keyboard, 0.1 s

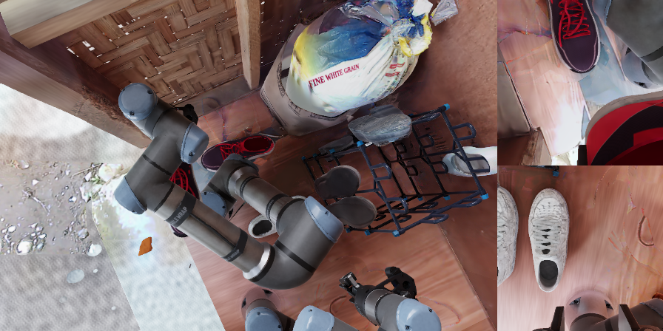R 269 954 -268, -14 99 -9, 55 0 -83, 44. L -219 993 146, 1 99 -12, 11 -12 -99, 11. Camera 1368, 0 100 7, 100 0 0

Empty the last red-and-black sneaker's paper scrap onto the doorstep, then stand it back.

L> d22 f16 w15 i1 e7 l1 x11
